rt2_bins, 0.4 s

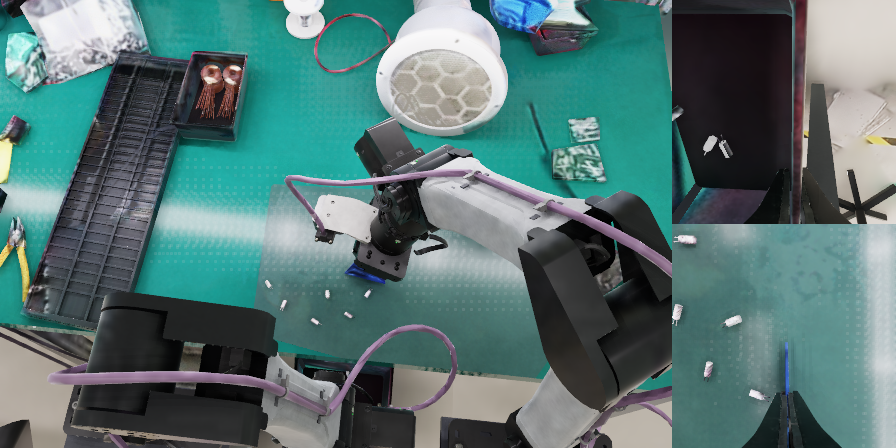R 230 -16 53, -7 31 -95, 98 -16 -12, 0. L 22 16 -51, 12 2 -99, -99 -1 -12, 4. Camera -69 -7 840, 41 4 -91, 10 -99 0

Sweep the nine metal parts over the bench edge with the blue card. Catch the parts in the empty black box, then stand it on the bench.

0 97 133 128 129 127 128 255 128 128 128 128 128 128 255
